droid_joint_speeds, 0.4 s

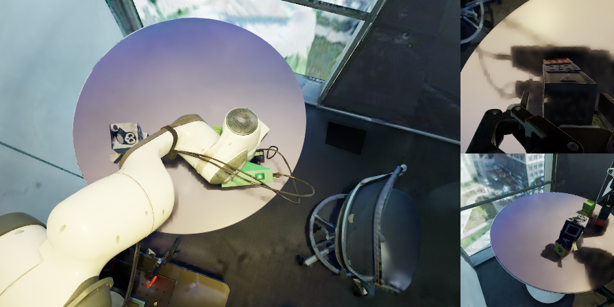R joints -18 25 -6 -111 3 136 -47, 565 -256 140, -1 -1 -100, -37 93 -1, 87. Camera 321 -304 1051, 28 9 -95, 30 -95 0

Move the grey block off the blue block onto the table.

[-0.01, 0.00, 0.01, 0.00, -0.01, 0.00, 0.00, 0.01]
